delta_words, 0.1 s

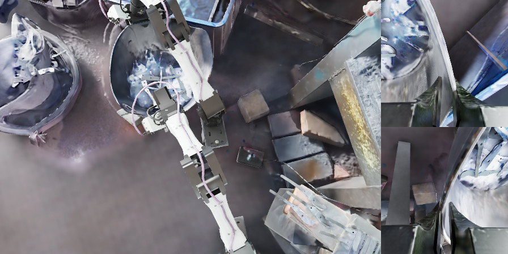R -45 1218 290, -8 98 19, -43 -20 88, 10. L -191 1193 663, -24 96 -15, -39 4 92, 13. Camera 1571, 0 98 19, 100 0 0

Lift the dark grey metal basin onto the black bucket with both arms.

R right 7 up 8 away 13 ccw 4 tipright 2 close 10 L left 17 up 11 away 4 tipnear 1 ccw 3 tipleft 6 close 13
